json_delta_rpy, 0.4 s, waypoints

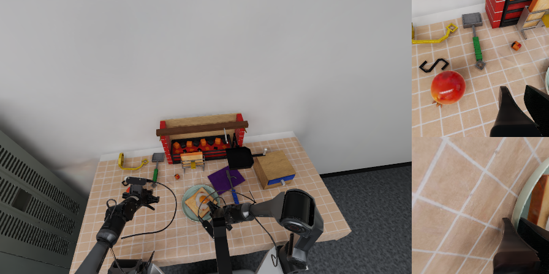R 187 -25 21, 30 26 -92, 71 58 40, 12. L 273 249 155, 66 -16 -74, -24 -97 -1, 23. Camera -121 14 939, 65 -4 -76, -10 -99 -3

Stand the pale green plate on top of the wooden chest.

{"right": {"position": {"x": 0.1, "y": -0.1, "z": 0.2}, "rotation": {"roll": 0.0, "pitch": 0.0, "yaw": 0.6}, "grip": 0.00}, "left": {"grip": 0.25}}
